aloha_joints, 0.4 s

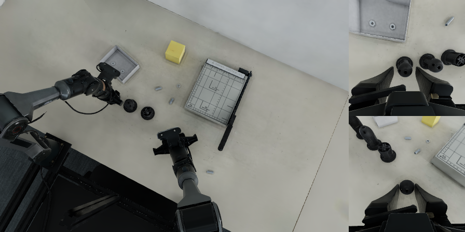R joints 39 95 -24 -12 -16 6, 248 -90 34, 45 41 -79, 69 -72 2, 35. L joints -21 98 -48 -1 36 -10, 285 193 54, 14 -5 -99, -16 -99 3, 52. Camera 130 -156 1101, 17 8 -98, 43 -90 0
[-0.366, 1.702, -0.833, -0.015, 0.631, -0.176, 0.52, 0.677, 1.661, -0.423, -0.214, -0.275, 0.108, 0.36]

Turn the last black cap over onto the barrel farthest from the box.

[-0.333, 1.612, -0.867, -0.015, 0.760, -0.153, 0.52, 0.801, 1.696, -0.884, -0.058, 0.379, 0.007, 0.22]
